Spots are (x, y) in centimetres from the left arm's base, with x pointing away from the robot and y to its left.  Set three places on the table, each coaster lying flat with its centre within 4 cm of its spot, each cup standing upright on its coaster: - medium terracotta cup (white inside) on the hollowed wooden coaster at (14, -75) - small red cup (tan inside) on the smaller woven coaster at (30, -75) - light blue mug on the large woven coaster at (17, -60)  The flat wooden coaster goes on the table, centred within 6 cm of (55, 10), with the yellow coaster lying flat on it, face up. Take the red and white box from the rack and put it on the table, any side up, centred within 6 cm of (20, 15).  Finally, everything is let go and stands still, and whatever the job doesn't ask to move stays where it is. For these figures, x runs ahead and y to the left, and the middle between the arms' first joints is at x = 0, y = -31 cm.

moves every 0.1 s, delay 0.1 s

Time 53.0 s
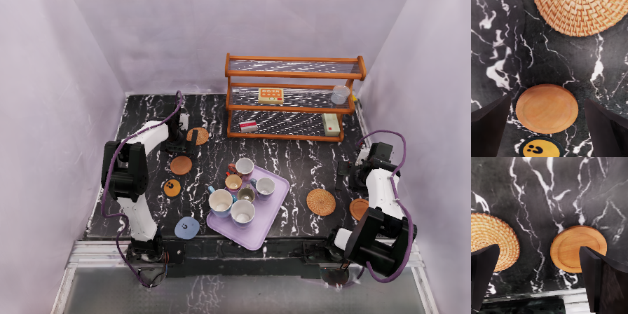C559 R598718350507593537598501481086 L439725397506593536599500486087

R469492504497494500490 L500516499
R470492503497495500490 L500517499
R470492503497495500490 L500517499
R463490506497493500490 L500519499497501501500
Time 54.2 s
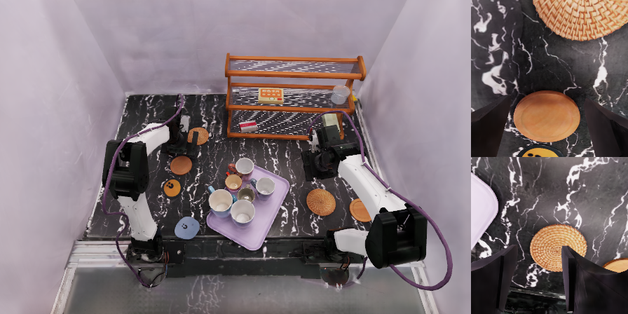C559 R564710360491592538598502517044 L439729398506593537599500486087

R472498507497494498490 L499519497497501501500
R473498507497494497490 L499517498497501501500
R472498508497494497490 L499515497497501501500
R465497511498491497493 L499514496497501501500
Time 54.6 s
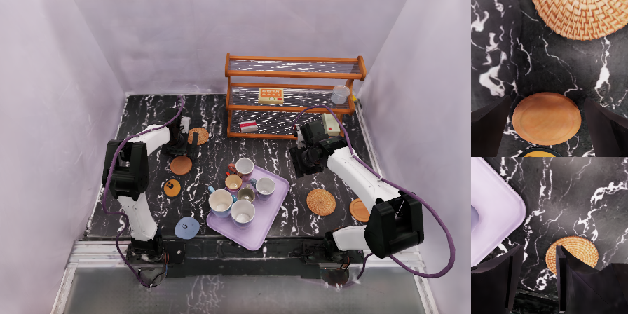C559 R553708363487592537596503528031 L439730397506593537599500486087

R472499508498493497500 L499514496496501501500
R473500507498493497500 L499513492497501501500
R471499509498493497500 L498511488497501501500
R463497512499490497500 L498511484497501501500
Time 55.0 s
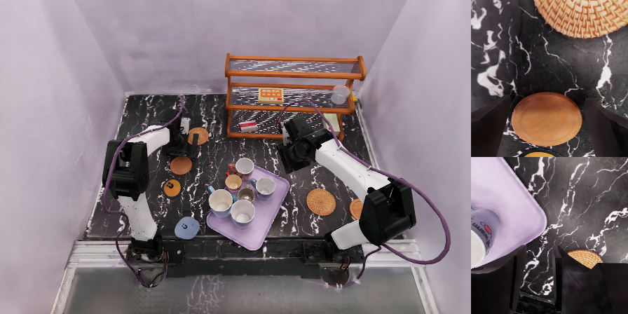C559 R542706367483592535592502539026 L439731396506593536599500486087

R471500509498492497500 L498508486497501501500
R472501507498492497500 L497508481496501501500
R471501508498491497500 L497508478495500501500
R463500510498488497500 L496507474495500501500
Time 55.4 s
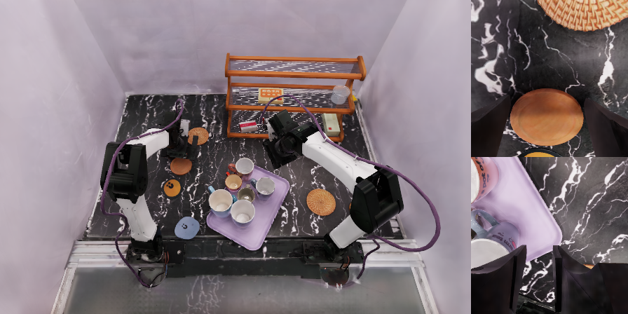C559 R531704371479592534588502548026 L438732395506592538599500485087

R470502507498489496500 L497507477495500501500
R473504505498489496500 L497507477495500501500
R476504504498489496500 L497507478495500501500
R475504505498488496500 L497507478495500501500
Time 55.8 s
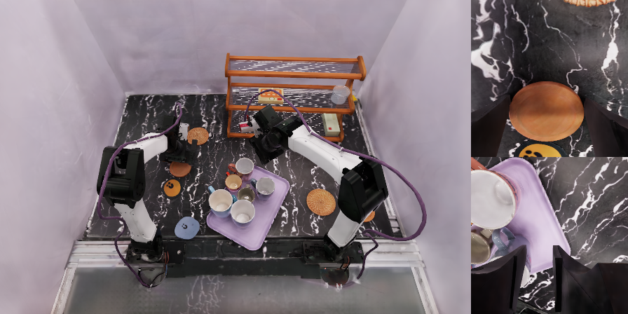C559 R520702374476591533582501557026 L438732390506592538599500485087

R476505504498489497500 L497506479495500501500
R484507501497491496500 L498506483496500500500
R489508500497493496500 L498506486496500500500
R490508500497494497500 L499506490496500500500
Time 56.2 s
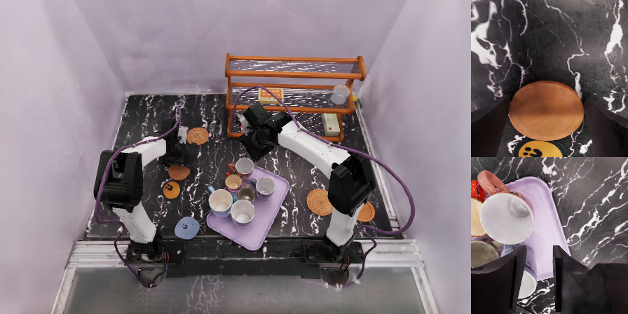C559 R513702377473591532577501564026 L437732386506593537599500485087

R491509499497495497500 L499506492496500500500
R491509499497495497500 L499506493496500501500
R491509499497495497500 L499506493496500501500
R491509499497495497500 L499506493496500501500
